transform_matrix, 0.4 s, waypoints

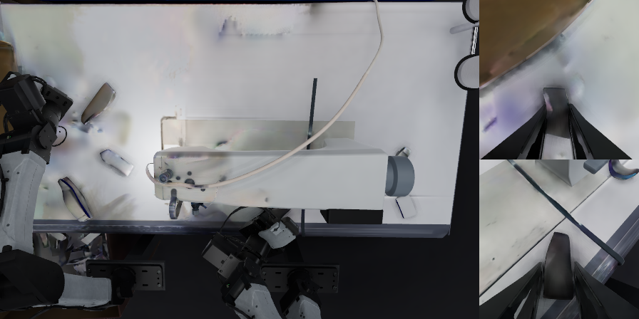R 174 -164 16, 45 -44 -77, -70 -71 0, 44. L 465 384 14, 30 35 -89, 75 -66 0, 30. Camera 480 -88 857, -19 2 -98, 0 -100 -2
right matrix: 0.552 -0.699 0.455 0.174 -0.540 -0.715 -0.445 -0.164 0.636 0.000 -0.772 0.016; gripper: 0.044
left matrix: 0.583 0.754 0.302 0.465 0.667 -0.656 0.353 0.384 0.464 -0.004 -0.886 0.014; gripper: 0.030

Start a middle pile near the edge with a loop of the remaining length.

right matrix: 0.561 -0.693 0.453 0.173 -0.529 -0.721 -0.447 -0.164 0.636 0.011 -0.771 0.026; gripper: 0.059
left matrix: 0.616 0.717 0.326 0.440 0.629 -0.697 0.343 0.362 0.474 -0.006 -0.881 0.058; gripper: 0.028
